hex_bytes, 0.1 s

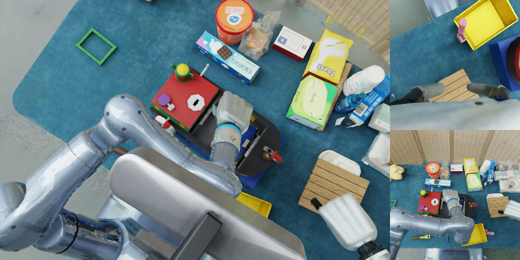R 310 843 -66, -15 98 -10, -56 0 83, 34, tips -15 100 119, -28 131 136, -31 81 85, -49 78 81, -63 79 64. L 87 871 153, 9 95 -30, 43 24 87, 10, tips 14 101 111, 35 116 132, 29 80 71, 47 78 67, 63 84 55. Camera 1083, 0 99 17, 100 0 0

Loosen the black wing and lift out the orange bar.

80080080080080080093C8008008008008008008008008008008008008008008008A47D679080A7FF849FFF800800800800800800800800800800800800800800800
